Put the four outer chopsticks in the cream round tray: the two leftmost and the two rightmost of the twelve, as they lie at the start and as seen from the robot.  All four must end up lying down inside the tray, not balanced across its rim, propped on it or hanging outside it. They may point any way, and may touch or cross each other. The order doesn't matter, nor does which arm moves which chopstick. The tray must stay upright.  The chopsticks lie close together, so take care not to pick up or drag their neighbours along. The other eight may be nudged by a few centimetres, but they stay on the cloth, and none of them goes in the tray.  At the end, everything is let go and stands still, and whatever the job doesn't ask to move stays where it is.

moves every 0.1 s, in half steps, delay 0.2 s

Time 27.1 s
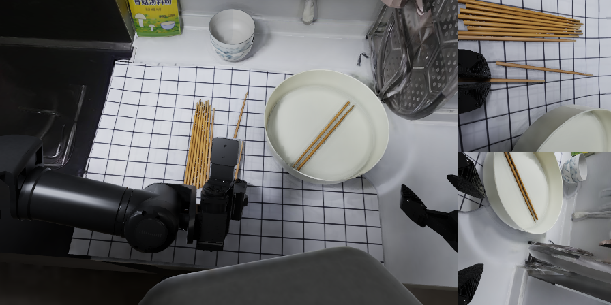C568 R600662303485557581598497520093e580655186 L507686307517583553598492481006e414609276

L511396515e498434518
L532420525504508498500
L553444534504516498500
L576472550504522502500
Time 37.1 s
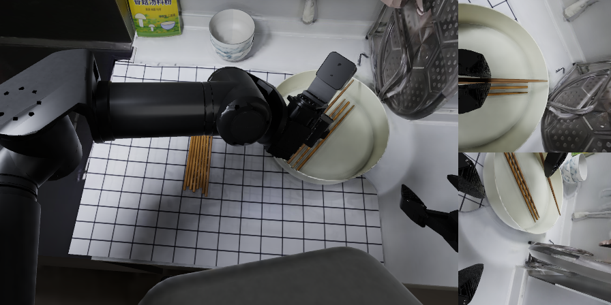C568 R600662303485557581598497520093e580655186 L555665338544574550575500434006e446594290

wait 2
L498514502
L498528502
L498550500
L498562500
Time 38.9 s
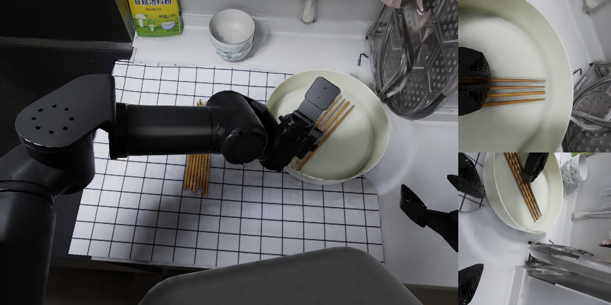C568 R600662303485557581598497520093e580655186 L554683339544574550575500434023e448602289

L480434480
L471416470
L454418450
L436428429
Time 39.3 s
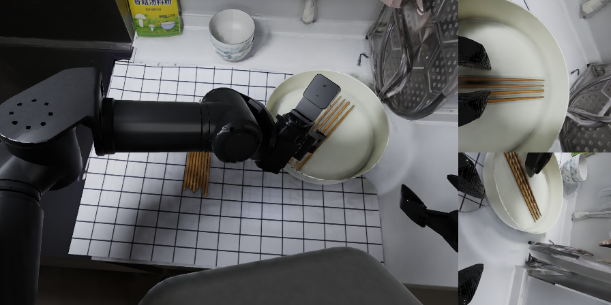C568 R600662303485557581598497520093e580655186 L550673335544575550575500434029e441599289

L431456423
L438472427
L451486444
L466492457
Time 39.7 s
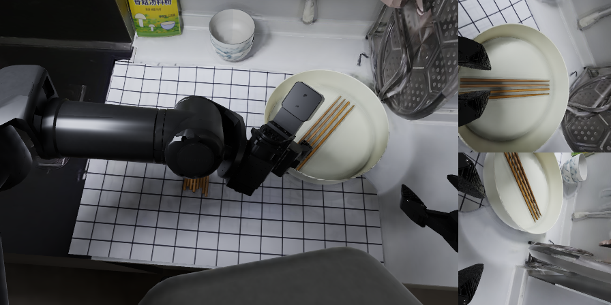C568 R600662303485557581598497520093e580655186 L536663319544574550575500434029e427595286

L484494479
L496498494
hold
hold
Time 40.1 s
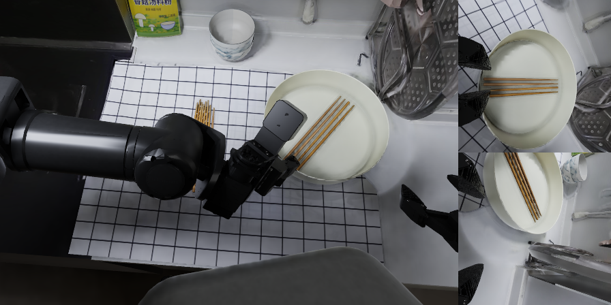C568 R600662303485557581598497520093e580655186 L533662315544574550575500433029e421595284

hold
hold
hold
hold
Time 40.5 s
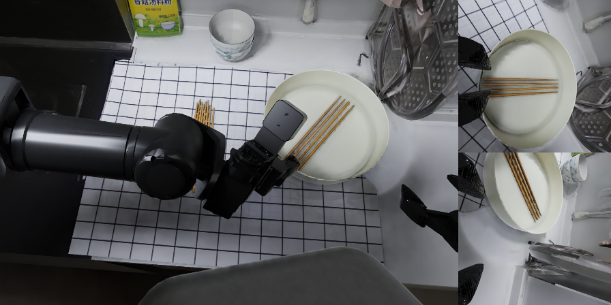C568 R600662303485557581598497520093e580655186 L532662315544574550575500434029e421595284

hold
hold
hold
hold
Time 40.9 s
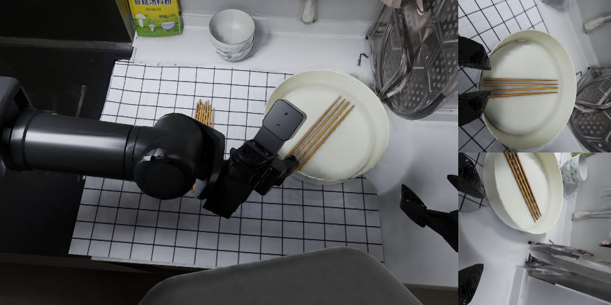C568 R600662303485557581598497520093e580655186 L532662315544574550575500434029e421595284

hold
hold
hold
hold
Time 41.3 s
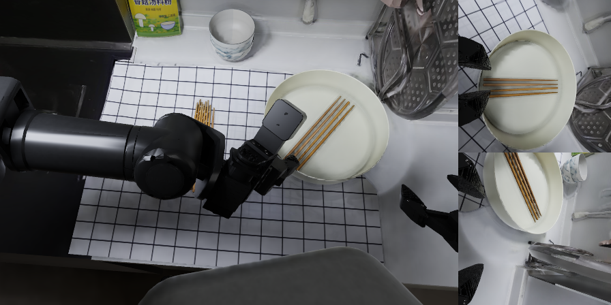C568 R600662303485557581598497520093e580655186 L532662315544574550575500434029e421595284

done
